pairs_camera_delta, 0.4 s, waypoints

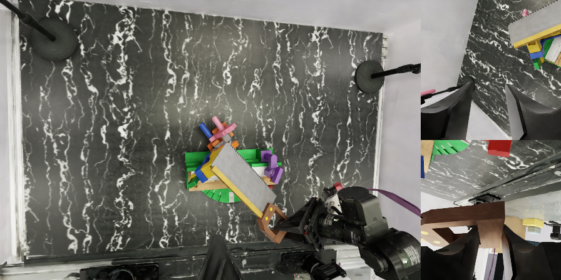R 189 227 613, -62 7 78, 50 80 33, 25. L 19 155 330, 29 -74 61, 18 67 72, 39. Camera 723, 18 6 -98

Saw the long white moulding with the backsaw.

R: position x=-31 y=+43 z=-5 rotation rx=+6.6 ry=-14.6 rz=-8.5 grip=-25 | L: position x=+18 y=+30 z=+15 rotation rx=+2.0 ry=-11.7 rz=+11.2 grip=+1
